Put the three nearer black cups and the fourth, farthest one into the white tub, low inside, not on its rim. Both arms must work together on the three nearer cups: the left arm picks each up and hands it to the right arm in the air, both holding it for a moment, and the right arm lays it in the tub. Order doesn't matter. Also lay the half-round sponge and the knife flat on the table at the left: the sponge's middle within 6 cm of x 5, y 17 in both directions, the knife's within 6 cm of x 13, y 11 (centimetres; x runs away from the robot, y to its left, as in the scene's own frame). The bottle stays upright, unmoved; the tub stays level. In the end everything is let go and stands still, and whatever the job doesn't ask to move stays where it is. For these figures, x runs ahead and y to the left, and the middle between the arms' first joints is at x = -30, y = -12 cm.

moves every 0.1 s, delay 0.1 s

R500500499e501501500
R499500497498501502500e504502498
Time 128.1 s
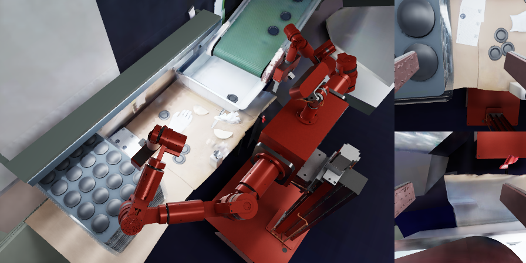C557 R614793508500600499432499427094e659761530 L456745373478595524563495577094e454707302

R499502495496503504500e511505497
R500502492494504505500e517507495
R500502491492505506500e521508493
R501501490491507507500e526509491
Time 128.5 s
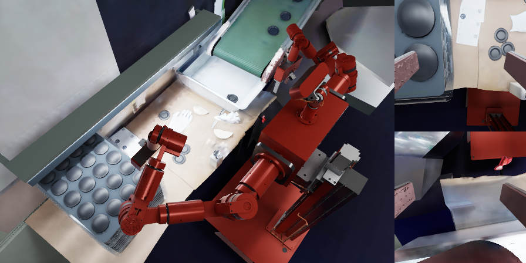C557 R615794506494599491428489432094e666763528 L456745373478595524563495577094e454707302

R502499491490509509500e531508489
R502496493490511510500e536506487
R503493496491512510500e539503486
R504490499491513510500e541499485
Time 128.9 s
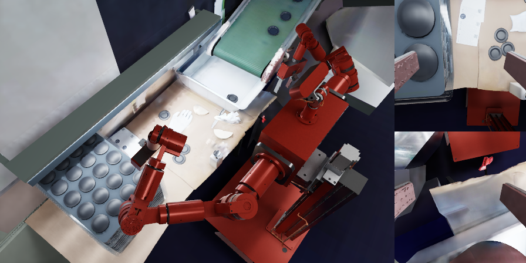C557 R616793503478595479421470446094e680765523 L456745373478595524563495577094e454707302

R505486503492514510500e544495484
R506481508494515511500e545489483
R507475512496515511500e546483483
R507470516497514510500e544476484
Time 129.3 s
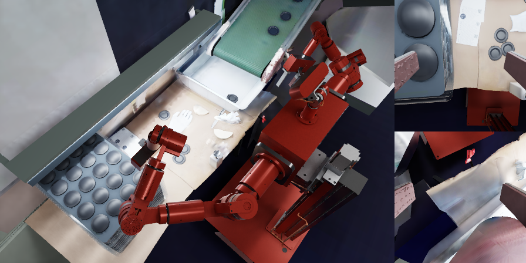C557 R619785507459588477418453468094e698760516 L456745373478595524563495577094e454707302

R505465519499514510500e541470486
R503459521502513511500e538464487
R499454521503511510500e533459489
R494450519504508509500e525453495
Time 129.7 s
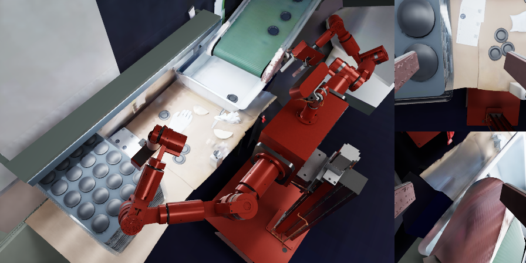C557 R620770514444582486420443482094e713748512 L456745373478595524563495577094e454707302

R488446516505506510500e519450498
R480443512505503510500e511449501
R472443506505500509500e502448506
R465442499505498510500e495450510
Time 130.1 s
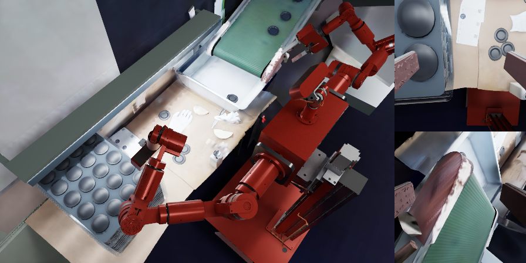C557 R612744521431572496429432482094e719725512 L456745373478595524563495577094e454707302

R457443490503495511500e487454513
R451445482502493511500e479458517
R448449475500491511500e473463520
R447453469497490511500e468470521
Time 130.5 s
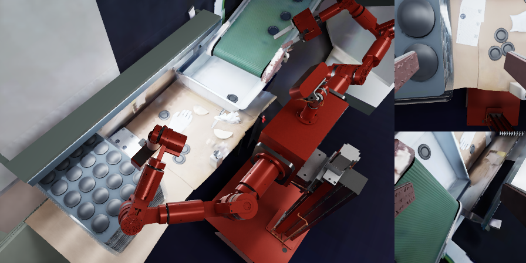C557 R592720515421560491444422474094e711707519 L456745373478595524563495577094e454707302

R447455463495489511500e464476522
R450457459493488512500e462483522
R454459458491488512500e461489521
R459461459489489511500e461495520
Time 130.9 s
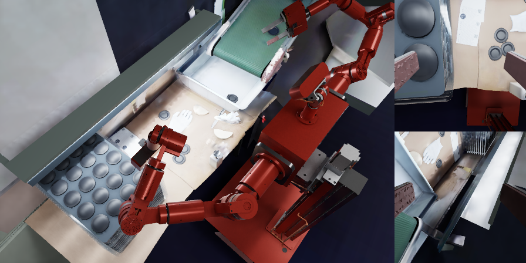C557 R571702498415544472462411474094e696699527 L456745373478595524563495577094e454707302

R465462461488490511500e462500518
R470464464488490510500e464504516
R476466469487491509500e467507514
R481468475487493509500e471509511
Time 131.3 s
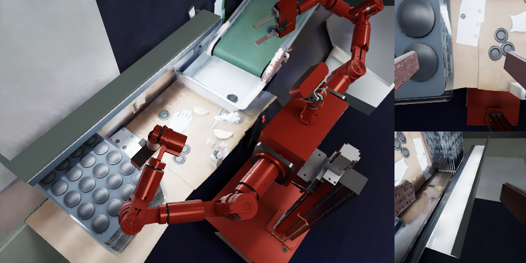C557 R558687483415525454478403487094e681700534 L456745373478595524563495577094e454707302

R485471480489494508500e476510509
R489475485490495506500e479509507
R492480489492497505500e484509505
R495486493494498504500e489507503
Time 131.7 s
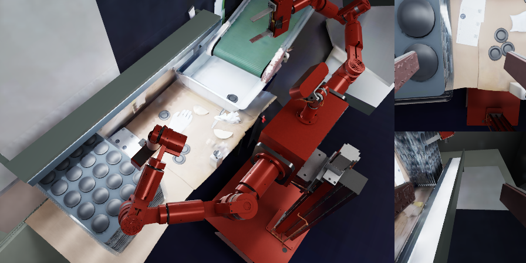C557 R552677477417510446488401501094e672703537 L456745373478595524563495577094e454707302

R498491496496498502500e494504502
R500495497e497501501
R501498498
R501498499
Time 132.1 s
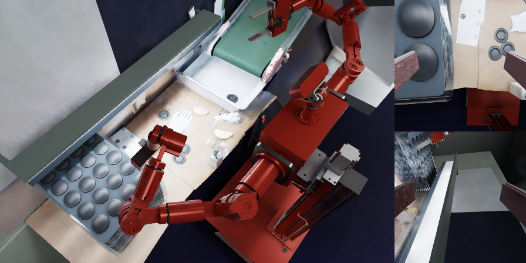C557 R552675476417507444489401504094e669705538 L456745373478595524563495577094e454707302

R501498500
R501498500
R501498499
R501499499
R501498499
R501498499
R501499499
R501498500
R501498500
R501498499
R501498499
R499503497501500500500e499500500
R492518493504498497500e490500501
R483538486508496493500e478501503
R477559480512494490500e466503503
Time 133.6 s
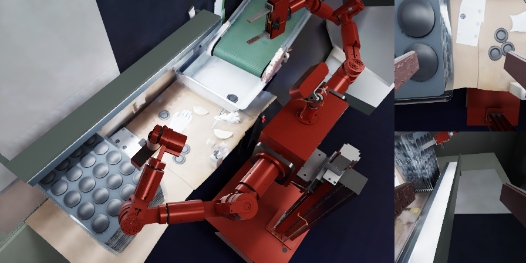C557 R549681474419512443486401499094e665705538 L456745373478595524563495577094e454707302

R475576474516492488500e457506502
R475590470520490486500e449508499
R479601467522488485500e442510495
R485608467525487484500e439513489
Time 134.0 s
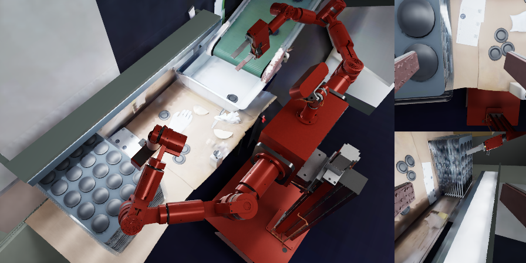C557 R537721462434546441467411467094e643708537 L456745373478595524563495577094e454707302

R492610469527486484500e437516483
R498606472528484486500e438518478
R503601476528484488500e440520472
R506590480528484490500e444520467
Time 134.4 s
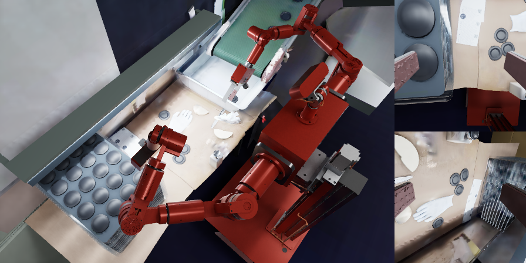C557 R536767451459580457463442428094e618715528 L456745373478595524563495577094e454707302

R506577484528484492500e449519464
R504563488526485495500e455518462
R502549489523487498500e463516463
R500536491520489499500e470513465
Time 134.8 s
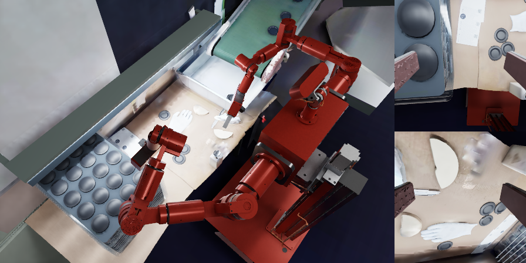C557 R537796447472595485477478405094e600723513 L456745373478595524563495577094e454707302

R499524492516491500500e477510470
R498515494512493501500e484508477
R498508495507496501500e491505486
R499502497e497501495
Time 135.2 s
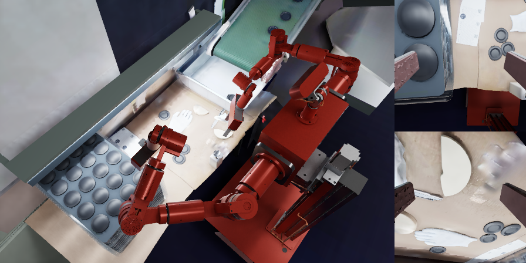C557 R537803445472596500486496401094e592726504 L456745373478595524563495577094e454707302

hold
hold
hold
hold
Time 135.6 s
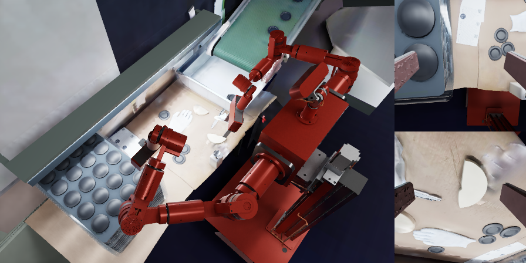C557 R537803445472596501487497401094e591727502 L456745373478595524563495577094e454707302

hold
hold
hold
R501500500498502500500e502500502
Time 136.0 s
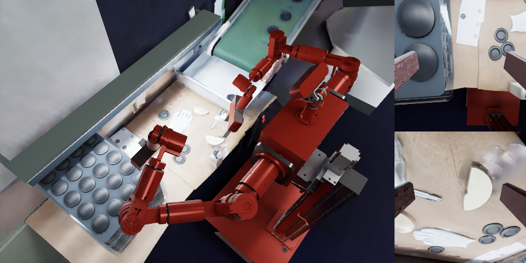C557 R537803445472596501487497401094e592727503 L456745373478595524563495577094e454707302

R504499502494506498500e505499508
R506496504489513496500e510498515
R508492505484519494500e515498521
R508487506480525493500e521497526
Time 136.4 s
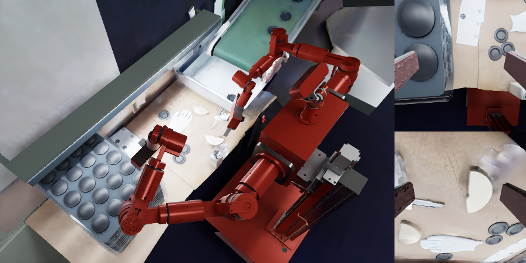C557 R540802446477597490470483406094e596726509 L456745373478595524563495577094e454707302

R506480508476530492500e527495530
R502471509473533492500e532494532
R498461511470536492500e537494533
R493452515468538492500e541493532
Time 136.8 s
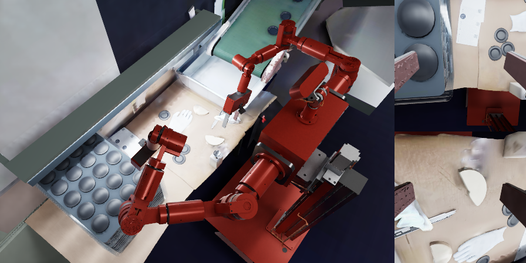C557 R541791449478590463427460444094e609724521 L456745373478595524563495577094e454707302

R489444521467538492500e543492529
R486437526466537492500e544492525
R485433532467535493500e544493522
R485432537468532495500e543493518
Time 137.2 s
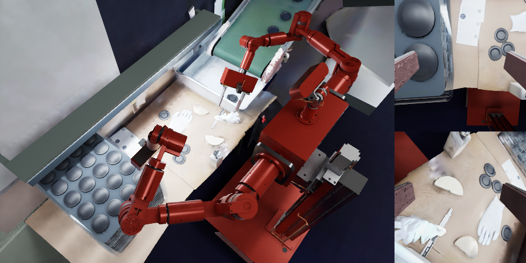C557 R537769457464572441409458504094e624721531 L456745373478595524563495577094e454707302

R488434539470529496500e540493514
R491440539474524497500e536494510
R494450535478519498500e529495507
R497463528483514499500e522497505
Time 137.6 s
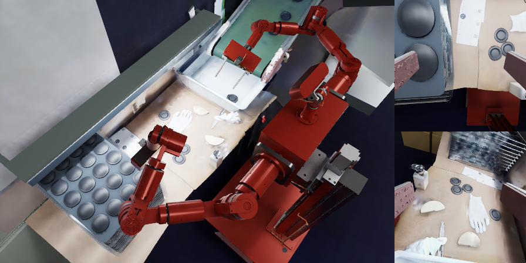C557 R532742472442549435419477554094e639719537 L456745373478595524563495577094e454707302

R499479518491508500500e513498503
R500492507497503500500e505499501
R500498501
hold
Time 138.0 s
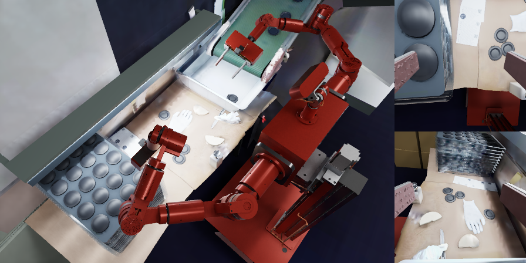C557 R531735479436542436425484565094e645718538 L456745373478595524563495577094e454707302

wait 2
L503502505500500499500e499499504
L510510518499499494500e498498516
L521520534497498489500e497497532
L532531547495496485500e497497547
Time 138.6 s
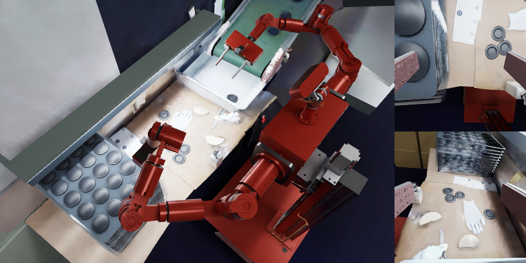C557 R531735479436542436425484565094e645718538 L460749380486597521561492579094e454707310

L543540557493494482500e500500559
L551549561491492481500e505504569
L559557562489489482500e512508574
L564563560488487485500e520513577
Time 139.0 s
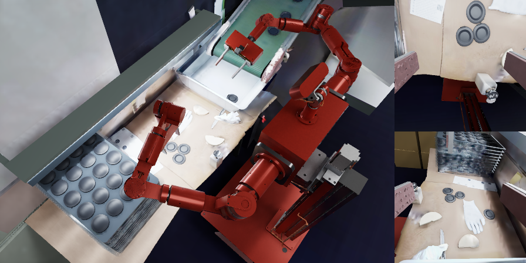C557 R531735479436542436425484565094e645718538 L477766402508599511549486586094e455708332

L566566556488486488500e527517574
L565565549490486490500e533520568
L562562541491487493500e537521559
L556556534493488496500e538520551
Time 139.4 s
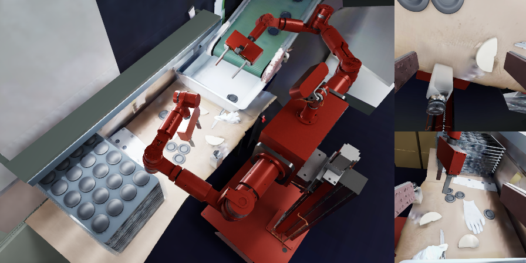C557 R531735479436542436425484565094e645718538 L504793425524597499527494596094e466714361

L548546527495490498500e535518540
L536533520497492499500e528514528
L521519511498496500500e518508516
L508507504e507503506
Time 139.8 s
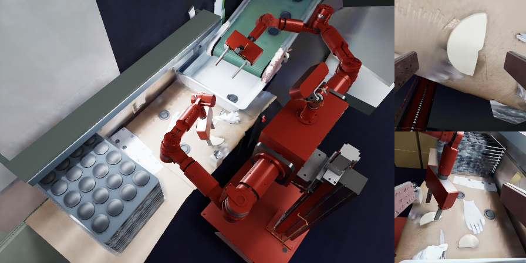C557 R531735479436542436425484565094e645718538 L521810436527596497514499599094e479721376

L502502500
hold
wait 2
L501506499e500504500
L503519498e501511500
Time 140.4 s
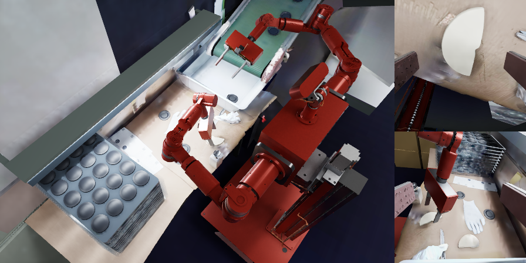C557 R531735479436542436425484565094e645718538 L523812436527596496513500599094e480722378

L503522497e502512501
L502511498e501506500
L501502500
hold
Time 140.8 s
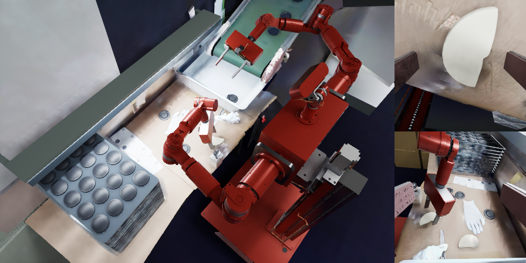C557 R531735479436542436425484565094e645718538 L523817435527596496513501599094e481725378

hold
hold
L500501500500501500481
L499502500500501500481
L500503500500500500493
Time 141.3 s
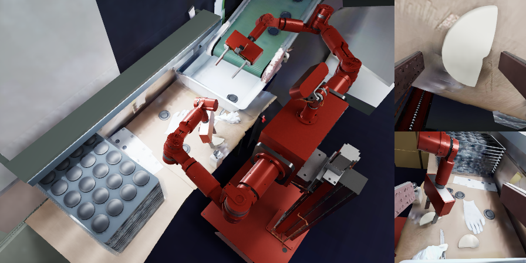C557 R531735479436542436425484565094e645718538 L524818435527596496514500599075e481725378

L500502500
L500502500
L500502500
L500503500
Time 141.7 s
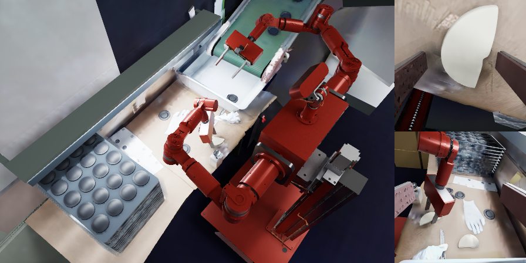C557 R531735479436542436425484565094e645718538 L524818435527596496514500599075e481726378

hold
hold
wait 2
L499503501
L499506502
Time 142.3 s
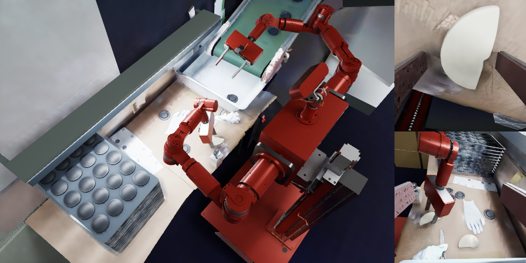C557 R531735479436542436425484565094e645718538 L524819435527596496513500599075e481726378

L500506501
L500505500
L500502500500500500467
L500500500500500500467
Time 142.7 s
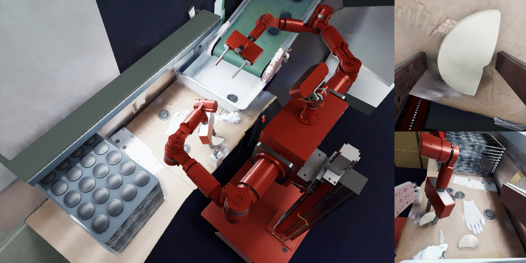C557 R531735479436542436425484565094e645718538 L523821436527596496513500599067e482728378

L500500500500500500482
L500500500500500500494
L500500500500500500494
L500500500500500500494
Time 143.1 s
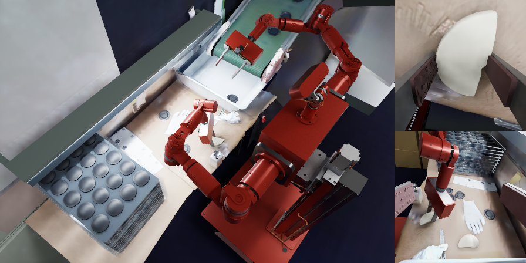C557 R531735479436542436425484565094e645718538 L523821436527596496513500599048e481727378

L500500500500500500504
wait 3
L500497500
L500493500
L500491500
L500490500
L500489500
L500489500
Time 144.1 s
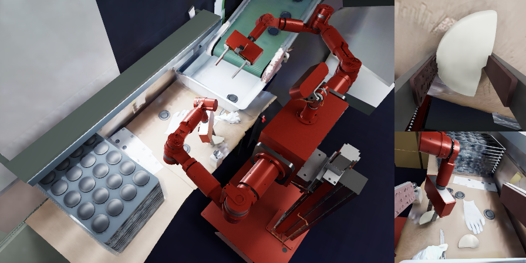C557 R531735479436542436425484565094e645718538 L523817436527596496513500599048e481725378

L500490500
L500490500
L500489500
L500489500
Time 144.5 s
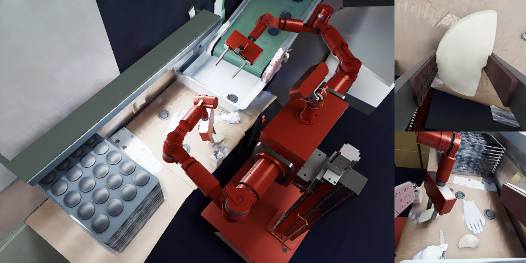C557 R531735479436542436425484565094e645718538 L523813436527596496513500599048e481723378

L500494500
hold
hold
hold
